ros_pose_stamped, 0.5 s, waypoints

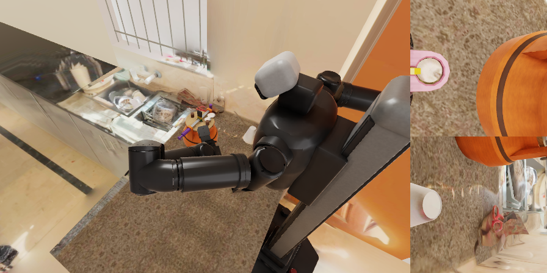R 197 -271 105, 90 13 -42, 14 -99 -1, 86. L 315 103 109, 42 -27 -87, -54 -84 0, 43. Camera -93 565 987, 43 -50 -75, -76 -65 0
right_pose: {position: {x: 0.1970, y: -0.2713, z: 0.1046}, orientation: {x: -0.842, y: -0.056, z: -0.536, w: 0.040}}
right_gripper: {position: 0.0860}
left_pose: {position: {x: 0.3151, y: 0.1033, z: 0.1095}, orientation: {x: 0.927, y: -0.273, z: 0.248, w: 0.072}}
left_gripper: {position: 0.0427}

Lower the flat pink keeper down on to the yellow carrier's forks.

right_pose: {position: {x: 0.1971, y: -0.2713, z: 0.1046}, orientation: {x: -0.841, y: -0.056, z: -0.537, w: 0.040}}
left_pose: {position: {x: 0.3156, y: 0.1037, z: 0.1019}, orientation: {x: 0.926, y: -0.273, z: 0.249, w: 0.072}}
left_gripper: {position: 0.0000}
